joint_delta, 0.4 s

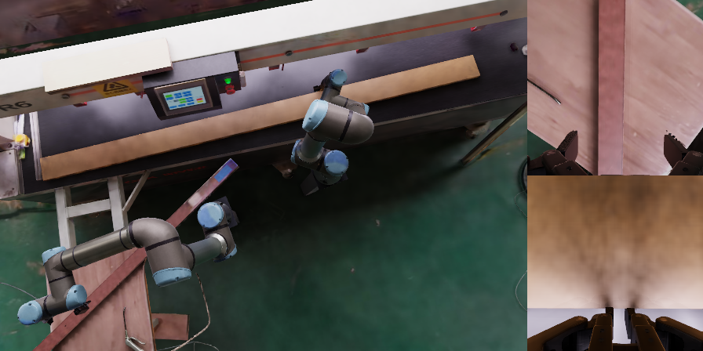R joints 47 -85 142 -160 -82 -33, 415 -462 4, 25 -4 -97, 15 99 0, 14. L joints 177 -72 80 -98 -90 -205, -106 932 220, 0 -1 -100, 92 38 0, 88. Camera -140 110 1701, 14 -6 -99, -38 -92 0

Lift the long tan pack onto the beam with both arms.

R496475500571469503499 L500500500500500500499
